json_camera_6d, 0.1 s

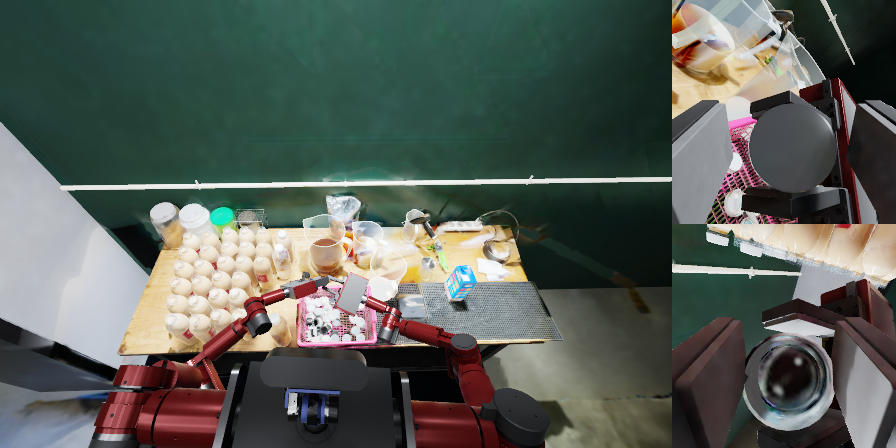R -31 235 1146, -91 -36 21, -42 83 -36, 36. L -55 220 1131, 84 -20 50, 48 -14 -86, 51. Camera 1269, 1 -64 -77
{"right": {"position": [-0.031, 0.235, 1.146], "rotation": [0.045, 0.419, 0.907, -0.416, 0.833, -0.365], "gripper": 0.036}, "left": {"position": [-0.055, 0.220, 1.131], "rotation": [-0.247, -0.969, 0.021, 0.482, -0.142, -0.865], "gripper": 0.051}}

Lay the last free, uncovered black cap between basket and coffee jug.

{"right": {"position": [-0.031, 0.235, 1.147], "rotation": [0.045, 0.419, 0.907, -0.415, 0.834, -0.364], "gripper": 0.032}, "left": {"position": [-0.052, 0.220, 1.132], "rotation": [-0.252, -0.967, 0.023, 0.475, -0.144, -0.868], "gripper": 0.046}}
